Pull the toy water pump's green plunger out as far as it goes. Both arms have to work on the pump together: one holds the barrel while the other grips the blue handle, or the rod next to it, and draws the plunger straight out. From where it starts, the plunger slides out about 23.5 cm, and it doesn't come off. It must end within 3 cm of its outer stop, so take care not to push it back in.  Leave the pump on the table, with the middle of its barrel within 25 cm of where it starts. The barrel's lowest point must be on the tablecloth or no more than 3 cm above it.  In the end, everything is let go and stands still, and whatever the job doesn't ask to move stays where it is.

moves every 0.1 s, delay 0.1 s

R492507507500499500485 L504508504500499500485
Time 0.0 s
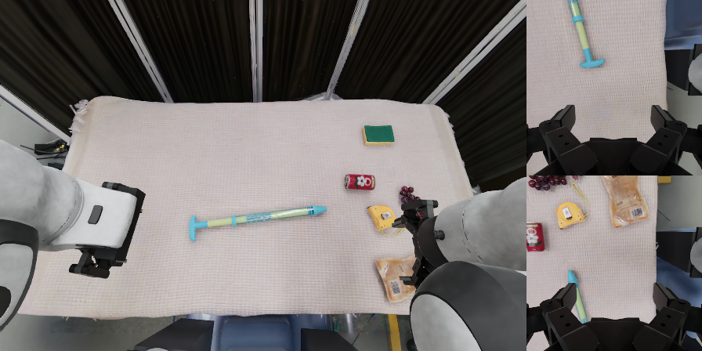C568 R561618256501600498493498400085e551532140 L436618263498600498489498401085e427533147

R483513513500498500485 L509515508500498500485
R468527526500496500488 L517530516500496500489
R454539537501496501500 L524543521500493499500
R444551546500495501500 L530556524500492499500
R439559550499495502500 L533564525499491499500
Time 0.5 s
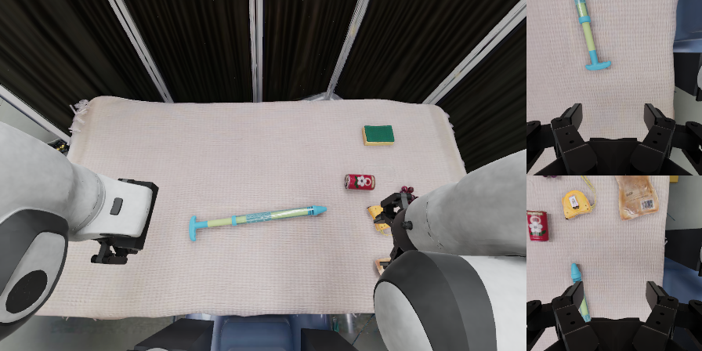C568 R551625263502600500498500400070e551530149 L441626269498600500492500400070e428530156

R438563552499495502500 L533567524499490499500
R438565553499495502500 L532569524499490498500
R442566551499495502500 L529568521499490498500
R445567549499495502500 L526566519499490498500
R453565543499496502500 L521561515499491499500
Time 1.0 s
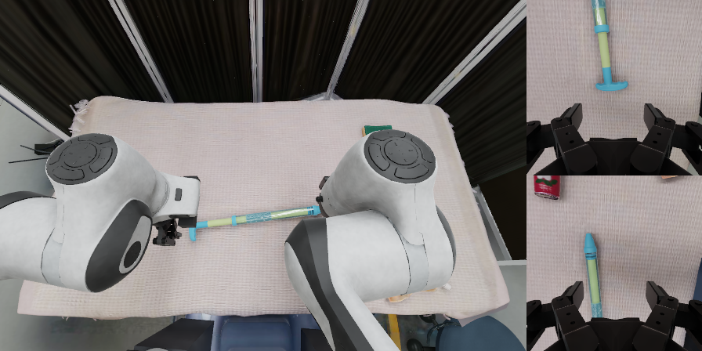C568 R530646279501600500507500400070e550526176 L450650278499600500503500400070e431526178

R461563538499496501500 L518556513500492499500
R473556529500497500500 L513547510500493499500
R480550523501497500500 L509540509500494499500
R487538516 L505529507500495500500
R492527511 L503520506500496500500
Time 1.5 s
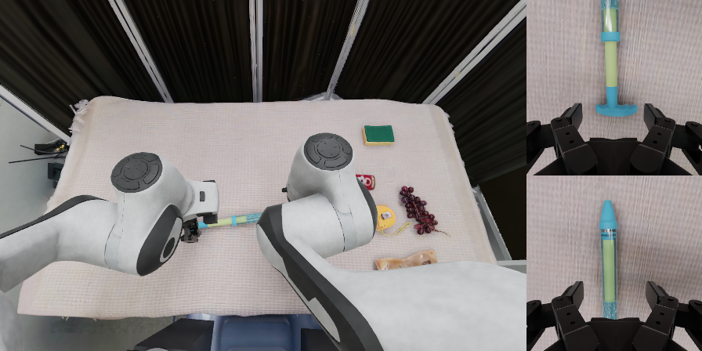C568 R521666288500600499512499401070e548529199 L455667280501600499510499401070e434526196

R494515508 L502511505
R496508506 L501506504
R496504506 L500503503
R497503505 L500502502
R497503504 L500502502
